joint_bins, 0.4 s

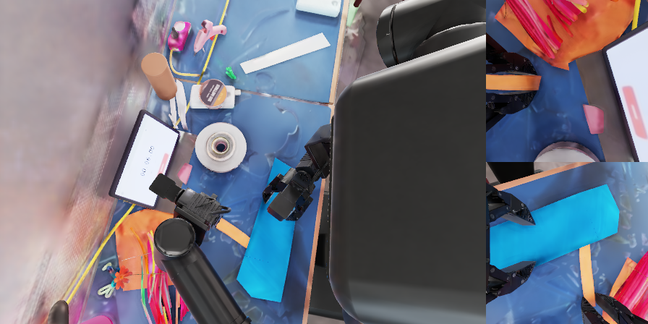R joints 38 -21 31 -123 41 46 36, 109 -76 15, 17 33 -93, 89 -46 0, 70. L joints -25 6 -47 -74 87 67 68, 301 -15 15, 2 -1 -100, -35 -94 1, 30. Camera 187 43 925, 5 -25 -97, -98 -20 0

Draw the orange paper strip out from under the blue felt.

132 128 124 120 125 132 128 173 116 114 120 149 147 95 143 68
